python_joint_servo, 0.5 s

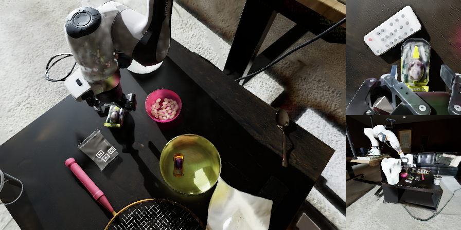R joints -23 89 17 -67 -42 155 -27, 643 -78 41, 5 -3 -100, -68 73 -6, 75. Camera 731 295 682, -30 -33 -89, -74 67 0
arm.servo_j([-0.396, 1.562, 0.296, -1.165, -0.739, 2.699, -0.466])
arm.gripper.move(0.075)

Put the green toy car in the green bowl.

arm.servo_j([-0.328, 1.663, 0.259, -1.001, -0.641, 2.660, -0.530])
arm.gripper.move(0.074)
